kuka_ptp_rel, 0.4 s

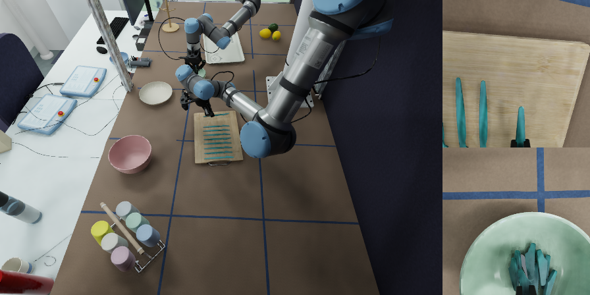R joints 40 -41 70 -81 116 -30, 574 -118 47, 0 0 -100, 100 -1 0, 10. L joints -45 -121 -86 -87 -139 -59, 454 258 63, -36 -7 -93, 19 -98 0, 9. Camera 375 1115 994, 2 -57 -82, -100 -3 0

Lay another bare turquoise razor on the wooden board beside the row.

R: PTP_REL {A1 0.02, A2 -0.04, A3 0.11, A4 -0.07, A5 0.01, A6 -0.02}
R: GRIP(0.0)
L: PTP_REL {A1 0.04, A2 -0.09, A3 0.01, A4 0.04, A5 -0.10, A6 -0.40}
L: GRIP(0.0)
